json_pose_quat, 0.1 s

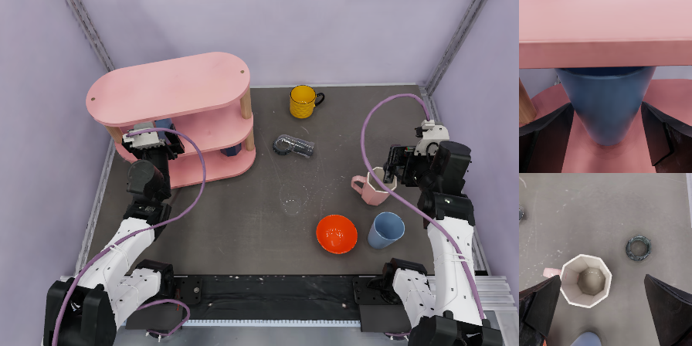R 281 -335 205, 86 2 -51, 1 -100 -2, 88. L 351 302 280, 97 17 15, 17 -98 3, 70. Camera -165 10 960, 49 4 -87, 1 -100 -4
{"right": {"position": [0.281, -0.335, 0.205], "rotation": [0.013, -0.870, 0.003, -0.493], "gripper": 0.088}, "left": {"position": [0.351, 0.302, 0.280], "rotation": [0.057, -0.649, -0.067, -0.756], "gripper": 0.070}}

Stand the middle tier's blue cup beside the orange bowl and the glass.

{"right": {"rotation": [0.013, -0.869, 0.003, -0.494], "gripper": 0.089}, "left": {"position": [0.288, 0.270, 0.265], "rotation": [0.038, -0.674, -0.033, -0.737], "gripper": 0.029}}
